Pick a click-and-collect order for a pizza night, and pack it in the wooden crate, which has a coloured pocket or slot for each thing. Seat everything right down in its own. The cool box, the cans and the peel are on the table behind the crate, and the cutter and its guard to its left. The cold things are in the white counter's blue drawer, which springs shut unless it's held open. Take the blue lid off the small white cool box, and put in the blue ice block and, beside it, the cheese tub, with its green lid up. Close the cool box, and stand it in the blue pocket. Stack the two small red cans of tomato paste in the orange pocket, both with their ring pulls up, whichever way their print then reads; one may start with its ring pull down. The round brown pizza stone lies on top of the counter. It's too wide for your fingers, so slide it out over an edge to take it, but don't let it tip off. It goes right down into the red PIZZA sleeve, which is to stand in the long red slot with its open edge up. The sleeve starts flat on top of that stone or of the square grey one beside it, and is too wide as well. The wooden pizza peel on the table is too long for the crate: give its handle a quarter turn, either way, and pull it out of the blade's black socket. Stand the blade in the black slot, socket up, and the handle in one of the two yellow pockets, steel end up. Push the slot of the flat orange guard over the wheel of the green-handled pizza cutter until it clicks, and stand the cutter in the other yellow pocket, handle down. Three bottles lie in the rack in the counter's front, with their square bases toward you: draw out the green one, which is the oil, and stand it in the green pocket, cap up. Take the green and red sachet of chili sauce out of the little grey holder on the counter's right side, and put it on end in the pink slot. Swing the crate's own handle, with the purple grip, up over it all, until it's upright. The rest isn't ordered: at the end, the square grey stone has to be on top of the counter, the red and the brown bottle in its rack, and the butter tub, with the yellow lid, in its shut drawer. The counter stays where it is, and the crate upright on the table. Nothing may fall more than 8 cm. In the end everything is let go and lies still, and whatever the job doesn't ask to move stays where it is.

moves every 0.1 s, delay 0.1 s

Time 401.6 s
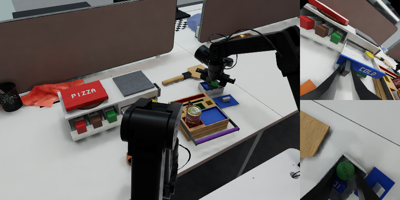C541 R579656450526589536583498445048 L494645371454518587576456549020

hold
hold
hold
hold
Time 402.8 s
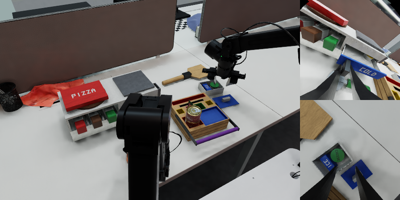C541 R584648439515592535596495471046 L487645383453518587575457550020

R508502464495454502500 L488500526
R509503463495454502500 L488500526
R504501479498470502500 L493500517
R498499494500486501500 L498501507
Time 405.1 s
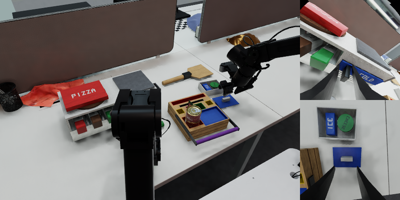C541 R588649424492595529595498532052 L480641393451513586572451549030

L510515501492506502500
R499509503 L514513493492505502500
R498518506 L518511485493505501500
R498524507 L517495480491505501500
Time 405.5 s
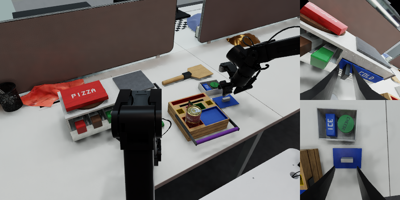C541 R588650425492595529595499532052 L481641392452515586574454549030

R499525507 L513479479488505501500
R499515505 L505464487483506501500
R500506502 L499463493477507501500
L486470504471509501500
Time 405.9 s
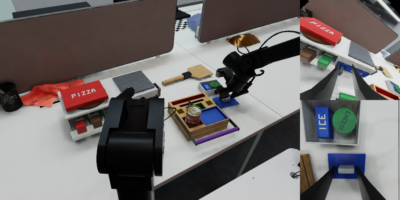C541 R587657427492595529595499532052 L483621387456523587576459550030

R501502499 L476479510468510502500
R502502499 L465497514467510501500
R502501499 L460506518469511501500
L457516521470511500500
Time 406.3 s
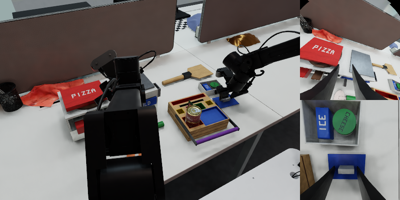C541 R587657427492595529595499532052 L466609395461548579580476555030

L458519522473511499500
L457519522474510499500
L457520522475510499500
L461530519475510499500
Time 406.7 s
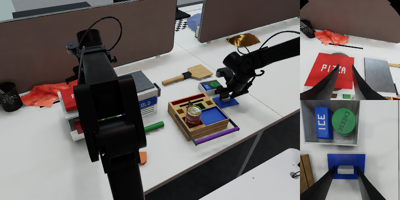C541 R587657427492595529595499532052 L447610405466565568584490553030

L465540517474509498500
L485535506481507497500
L504525494488505496500
L511508496495504497500
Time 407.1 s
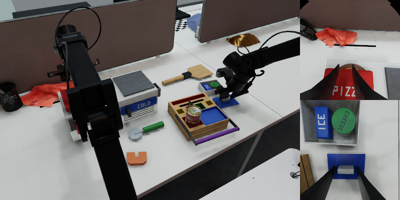C541 R587658427492595529595498532052 L433619410469579552587502549030

L510505500498503498500
L509509498497503497500
L509509498497503497500
L507505499498502498500
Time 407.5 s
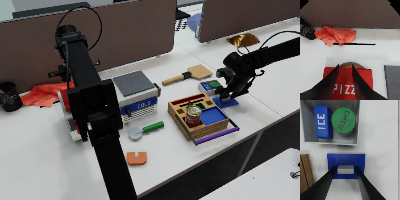C541 R587658427492595529595498532052 L434619411471580553588501547030

L504504499
L502503499
L501503499
hold
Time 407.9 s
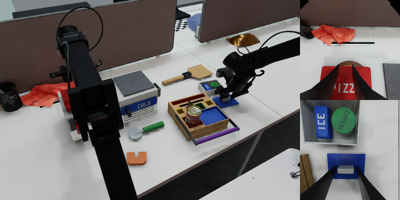C541 R587658427492595529595498532052 L435620410472581552589501546030

hold
L500498501
L500498501
hold
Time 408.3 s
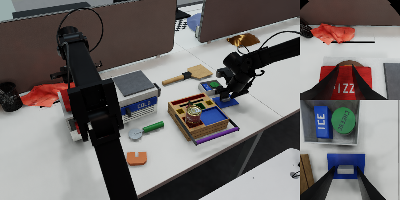C541 R587658427492595529595498532052 L436620410472581552589501546030

hold
hold
R500500500500500501460
R500500500500500501460
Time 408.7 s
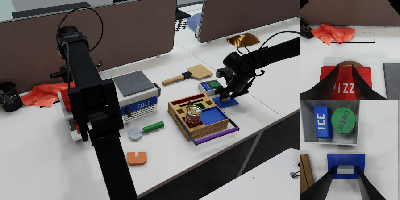C541 R587658427492595529595499532045 L435620410472581552589501546030

R499500501501500500462
R499500501501500500464
R499499501501500500464
R500500501501500500464
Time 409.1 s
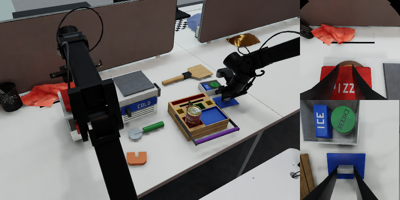C541 R587658427492595529595499532036 L435620410472581552589501546030

hold
hold
hold
hold
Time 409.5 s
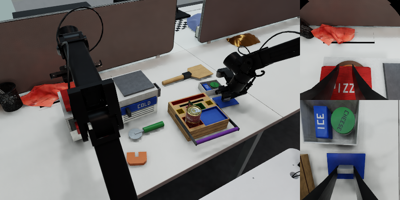C541 R587658427491595529595499532036 L435620410472581552589501546030

R502493497498500499490
R504487493497500498490
R503477495496501498490
R502470499496501498490
R494472512495502496490
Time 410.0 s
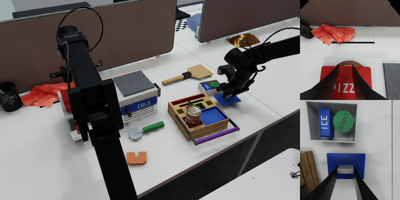C541 R588652426493596527595498532036 L435620410472581552589501546030

R487476523493503495490
R480485534492503495490
R477490538492503495490
R481504531496502497490
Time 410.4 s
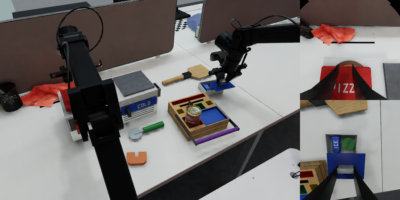C541 R580642439497598522595496529036 L435620410472581552589501546030

R488515520498501499490
R495512509
R498503503
R499498501
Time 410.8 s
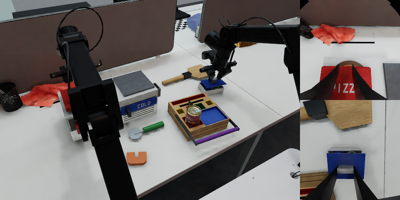C541 R576646446499598519596495529036 L435620410472581552589501546030

hold
hold
hold
hold
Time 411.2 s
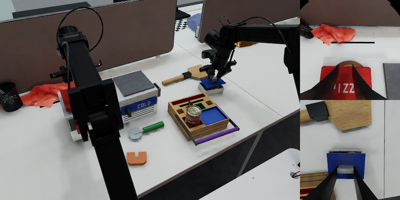C541 R575646447499598520596495529036 L435620410472581552589501546030

hold
hold
hold
hold
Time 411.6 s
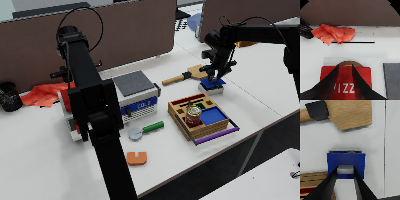C541 R575646447499598519596495529036 L435620410472581552589501546030

R501503499500500500508
R501507499499500500500
R501508499
R500508501
R500506501
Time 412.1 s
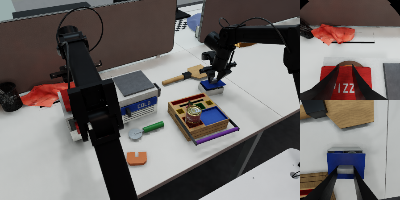C541 R576648446499598518596496529036 L435620410472581552589501546030

R500505501
R499503501
R497501501
R496501501
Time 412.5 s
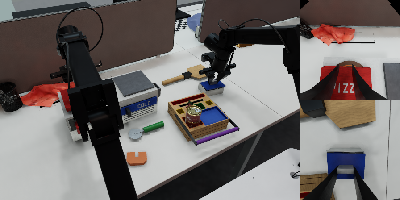C541 R575649446499598518596496528036 L435620410472581552589501546030

R496501502
R496501501
R496501500
R498502499502500500500
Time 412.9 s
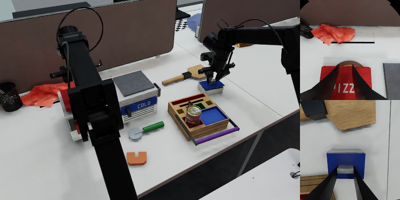C541 R574649447499598518596496528036 L435620410472581552589501546030

R499503499504500501500
R500502500505499503500
R500501500506499503500
R501501500506500503500
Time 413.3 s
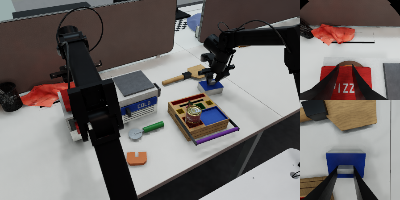C541 R574650447497597523596497528036 L435620410472581552589501546030

R501502500506500503500
R502502500504500502500
R501502500
R501502499
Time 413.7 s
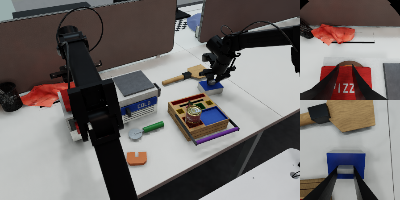C541 R574650447493596529596499527036 L435620410472581552589501546030

R501502499
R500502499
R500502499
R501501499
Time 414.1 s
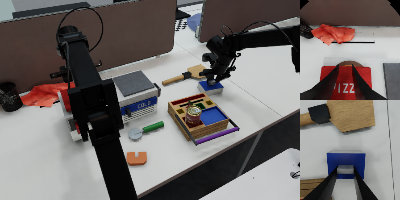C541 R574650447493595529596499527036 L435620410472581552589501546030

hold
hold
hold
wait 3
R500501499500499500540 L499500500500500500540
